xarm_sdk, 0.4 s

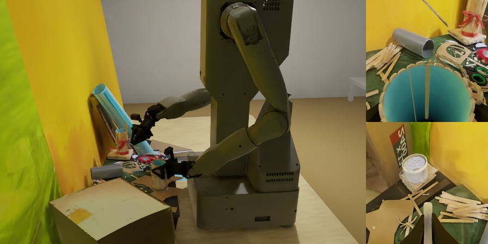R 478 60 225, 55 70 -46, 75 -65 -10, 8. L 365 97 103, 79 -58 -22, -59 -81 1, 66. Base. Camera 417 1848 979, -9 -93 -34, -99 10 0
right.set_servo_cartesian([478.4, 59.9, 225.3, -167.7, -62.0, 38.0])
right.set_gripper_position(79)
left.set_servo_cartesian([365.2, 97.1, 103.0, 177.3, -77.5, -33.7])
left.set_gripper_position(624)
base.move(0.0, 0.0, 0.0)

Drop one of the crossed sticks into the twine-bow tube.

right.set_servo_cartesian([433.1, 91.9, 258.6, -164.7, -77.8, 40.4])
right.set_gripper_position(26)
left.set_servo_cartesian([365.1, 97.1, 103.1, 177.3, -77.5, -33.7])
left.set_gripper_position(245)
